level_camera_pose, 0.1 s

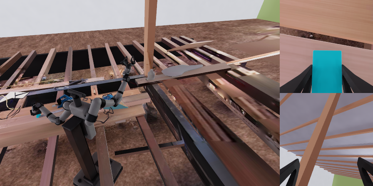R -111 626 1532, 12 -81 58, 78 -28 -56, 89. L -1211 1236 1288, -26 82 50, 88 -1 48, 42. Base. Camera 1321, 0 59 81, 100 0 0
R472656633512419558578472444089 L197809572474582550588499548042 B500500500

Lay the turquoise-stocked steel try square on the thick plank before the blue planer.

L197810571474583550588499548000
